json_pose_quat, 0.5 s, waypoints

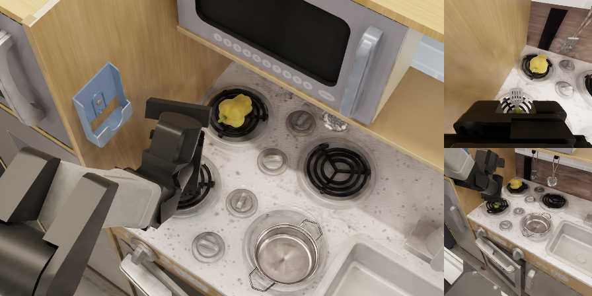R 370 88 34, 67 30 -68, 41 -91 -1, 15. Camera 17 -231 920, 42 29 -86, 56 -83 0
{"arm": {"position": [0.370, 0.088, 0.034], "rotation": [0.087, -0.897, -0.188, -0.389], "gripper": 0.015}}

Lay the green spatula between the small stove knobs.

{"arm": {"position": [0.380, 0.088, 0.063], "rotation": [0.083, -0.883, -0.182, -0.425], "gripper": 0.000}}
